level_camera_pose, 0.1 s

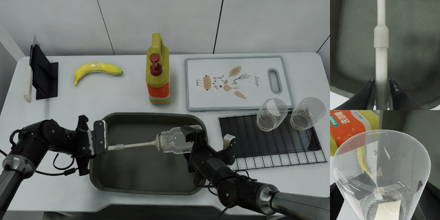R 23 734 278, -46 51 73, 6 83 -55, 76. L -218 730 259, 31 93 18, 10 16 -98, 15. Camera 869, -4 89 46, 100 5 0
R506683320454551573506583445076 L445683315531593518510516402015

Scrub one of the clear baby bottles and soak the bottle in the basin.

R506683320454551572506583445055 L447683316531593518510516402000
